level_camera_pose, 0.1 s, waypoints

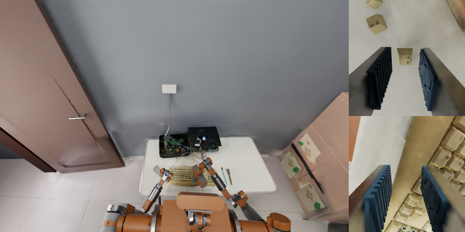R 195 1299 486, 1 100 -1, -42 1 91, 24. L -120 1339 549, -10 96 25, 77 23 -60, 25. Camera 1374, 0 71 70, 100 0 0
R549825372501600499458501591024 L470835387490596525577523440025

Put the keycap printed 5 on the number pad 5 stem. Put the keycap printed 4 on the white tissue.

R530826364501600499439501579025 L470835387490596525577523440024
